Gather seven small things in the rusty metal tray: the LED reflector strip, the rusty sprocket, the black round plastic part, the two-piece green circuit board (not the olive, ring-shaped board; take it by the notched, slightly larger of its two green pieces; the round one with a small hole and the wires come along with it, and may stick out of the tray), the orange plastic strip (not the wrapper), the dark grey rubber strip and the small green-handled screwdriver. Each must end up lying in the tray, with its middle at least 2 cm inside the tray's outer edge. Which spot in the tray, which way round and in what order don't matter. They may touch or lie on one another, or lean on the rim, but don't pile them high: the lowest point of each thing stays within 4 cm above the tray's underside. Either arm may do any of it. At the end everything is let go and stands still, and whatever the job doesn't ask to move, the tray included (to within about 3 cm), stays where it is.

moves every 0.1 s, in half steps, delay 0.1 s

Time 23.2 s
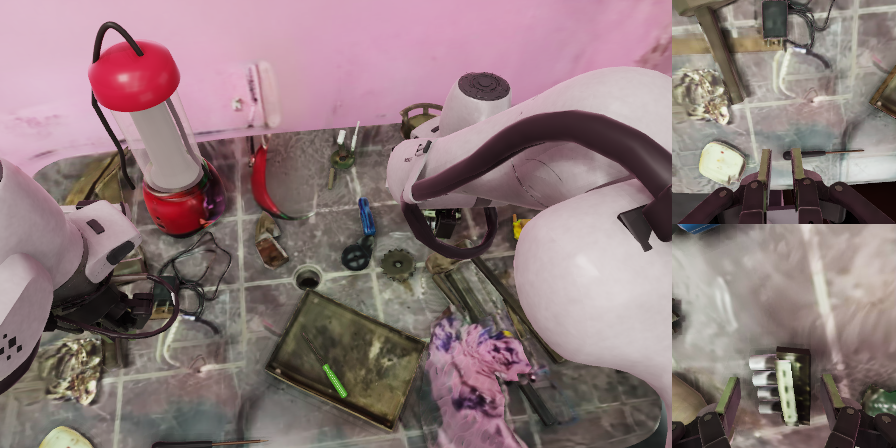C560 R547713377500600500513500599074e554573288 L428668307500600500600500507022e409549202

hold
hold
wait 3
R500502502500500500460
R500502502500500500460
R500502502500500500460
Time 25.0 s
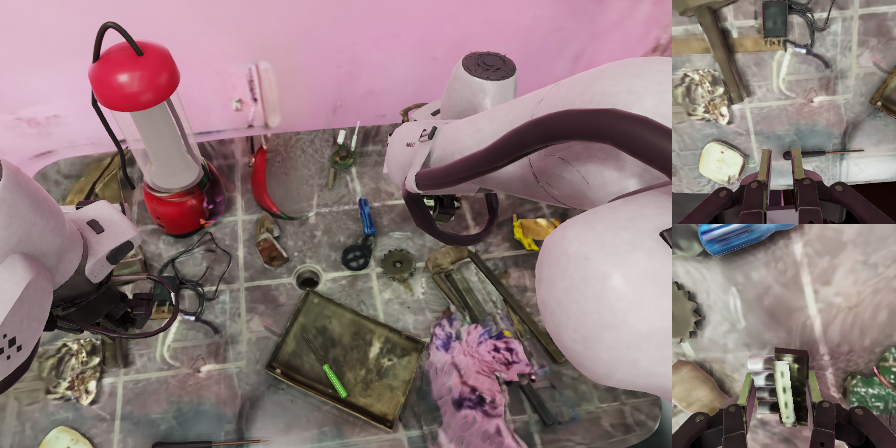C560 R544702378498600501511499599047e556567282 L428668307500600500600500507022e409549202

R479444400496494496490
R478464391497494494490
R476476389497496494490
R474482393499496494490
R474486397500496496490
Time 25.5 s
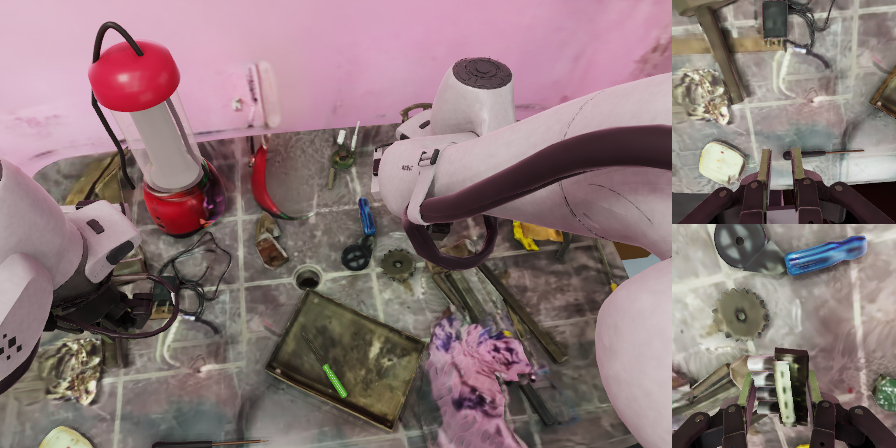C560 R538695364498600499506501600047e558559271 L428668307500600500600500507022e409549202

R471488399502496496490
R473488401502496496490
R471486403502496496490
R471486403502496496490
R471484405504496496490
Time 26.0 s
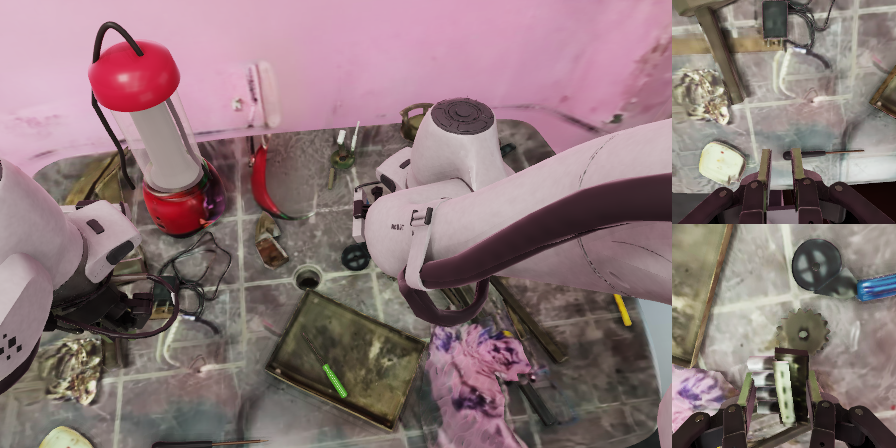C560 R531695346499600498501502600047e559555262 L428668307500600500600500507022e409549202

R471486405504496496490
R471486405504496496490
R471486407504496496490
R469486407504496496490
R468486409504496498490
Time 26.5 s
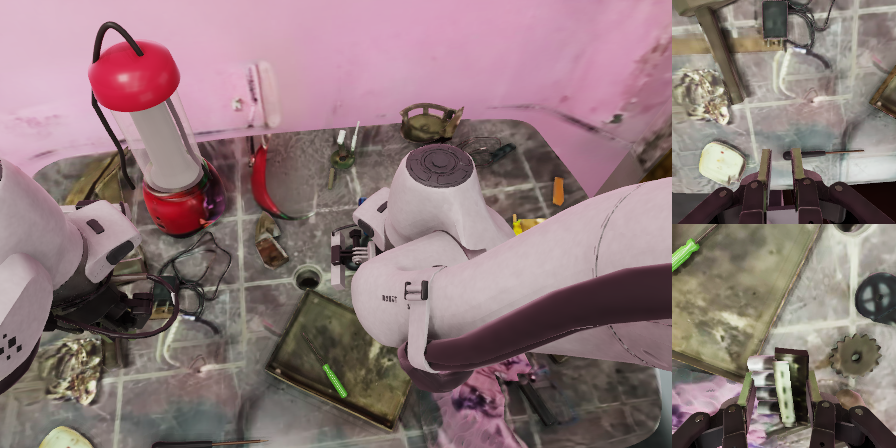C560 R523695328499600498495502600047e562551252 L428668307500600500600500507022e409549202

R464484416508496499490
R461484424510496501490
R459490428512496503490
R459498428510496503490
R464520432508496503490
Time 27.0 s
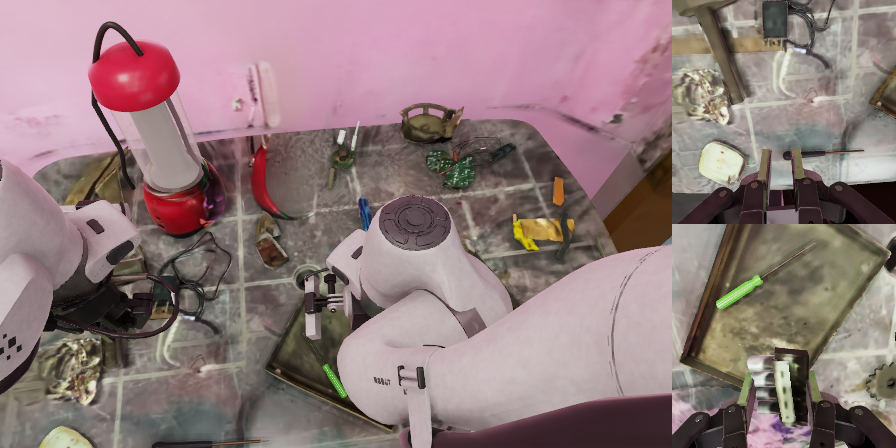C560 R514695313498600500490499600047e564549245 L428668307500600500600500507022e409549202

R468538437506498501490
R482532458
R490544475
R495552489
R496554498
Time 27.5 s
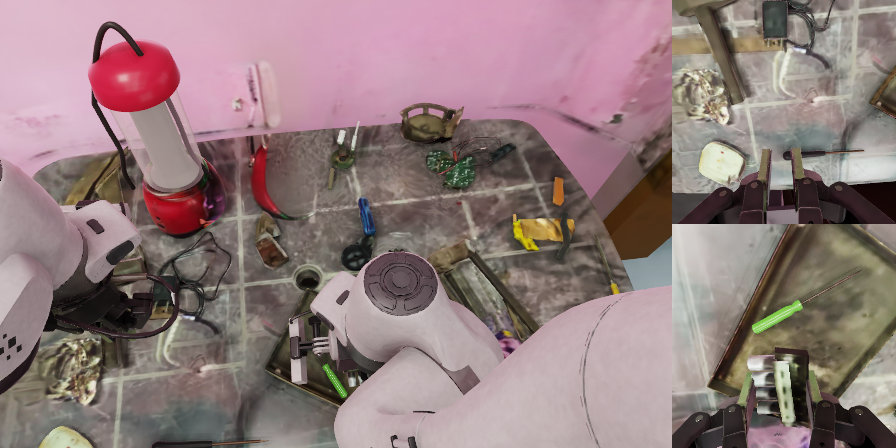C560 R510700303496600503487496599047e562549244 L428668307500600500600500507022e409549202

R496554498
R496548498498504496490
R496536498
R494528499
R492524503
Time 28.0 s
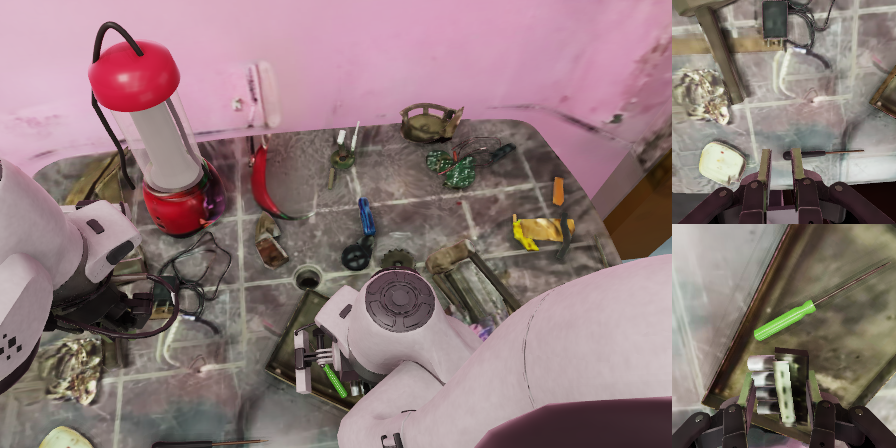C560 R511708302497600502488497599047e556551250 L428668307500600500600500507022e409549202

R490518503
R490516503
R492514503498502498490
R494512499496502496490
R498510496497502494490
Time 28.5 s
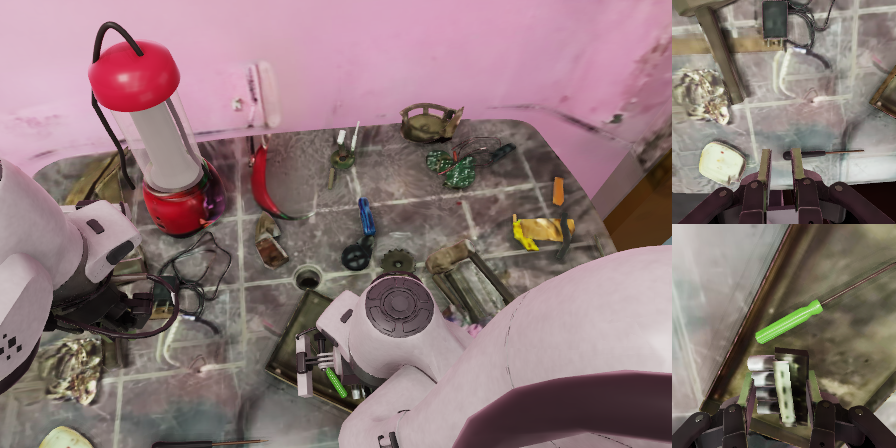C560 R512711301497600502488498599047e554552252 L428668307500600500600500507022e409549202

R500510496495502493490
R498508498497502494490
R498506500496502496490
R496504500496502496490
R496502502
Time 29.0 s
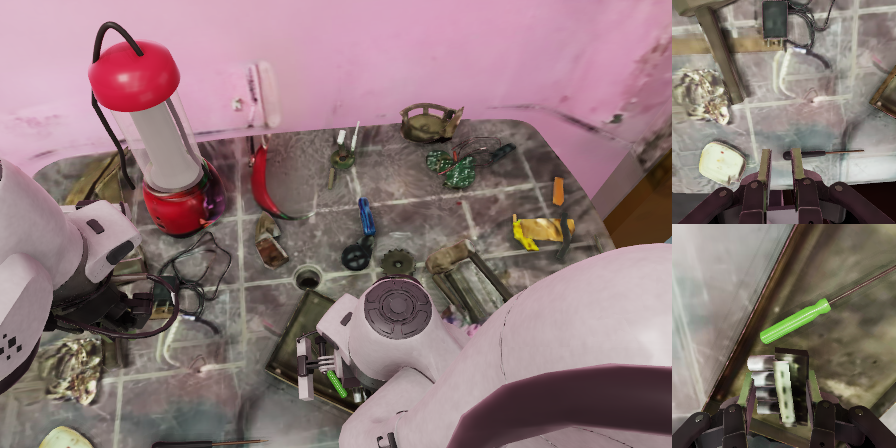C560 R512712300498600501488499599047e554553253 L428668307500600500600500507022e409549202

R496502502
R496502502
R496502504
R496502504
R500502504
hold
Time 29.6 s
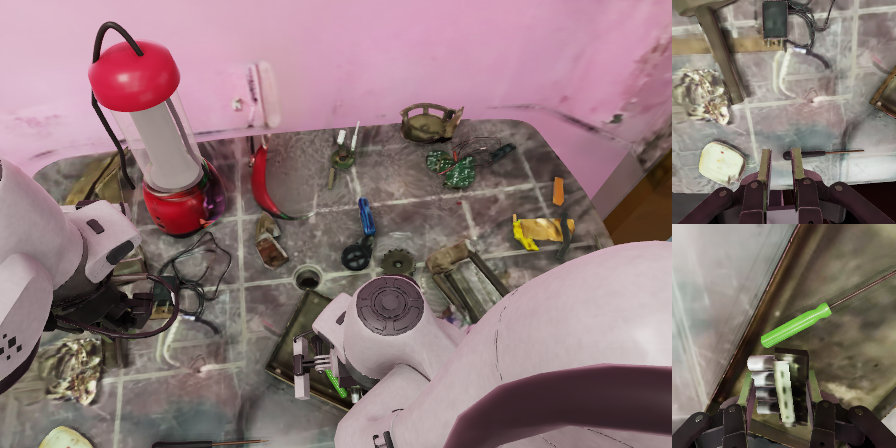C560 R511712300500600500488500599047e553553253 L428668307500600500600500507022e409549202

hold
hold
hold
hold
hold
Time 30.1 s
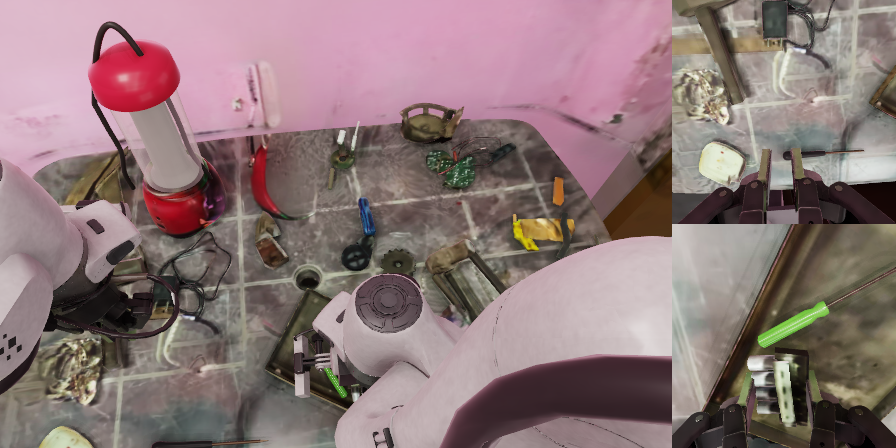C560 R512713300500600499489501599047e553553254 L428668307500600500600500507022e409549202

R500498500500500500514
R500498500500500500511
R500494500500500500511
R500492500
R500468500
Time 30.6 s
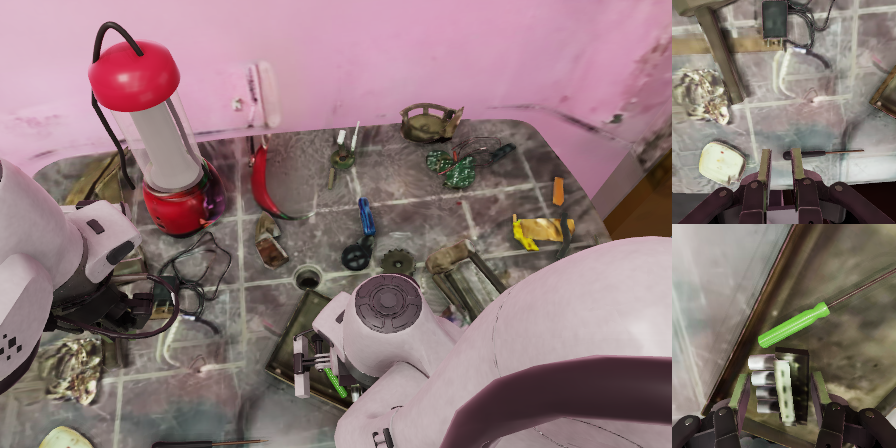C560 R512712300500600499489501599058e554553254 L428668307500600500600500507022e409549202

R500446500
R503420510502508500500
R506402519502514502500
R515404538504526502500
R519412550502534502500
